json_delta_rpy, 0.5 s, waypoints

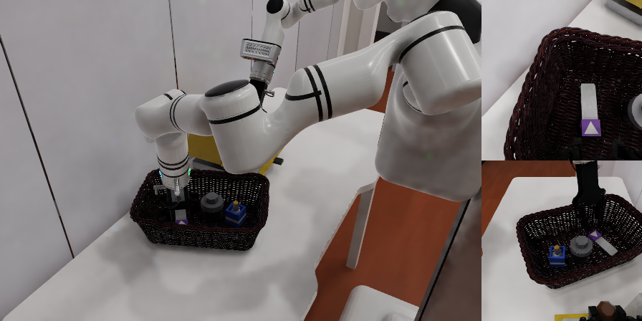R 419 -21 154, -5 65 -76, 100 7 0, 22. L 429 242 73, 18 -21 -96, -77 -63 0, 44. Camera -50 783 731, 42 -70 -58, -86 -51 0

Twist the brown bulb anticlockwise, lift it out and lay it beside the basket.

{"right": {"position": {"x": -0.6, "y": 0.9, "z": 8.0}, "rotation": {"roll": 0.1, "pitch": -0.1, "yaw": 0.0}, "grip": 0.00}, "left": {"position": {"x": 0.1, "y": -0.1, "z": 0.1}, "rotation": {"roll": -0.1, "pitch": 0.0, "yaw": 0.0}, "grip": 0.72}}
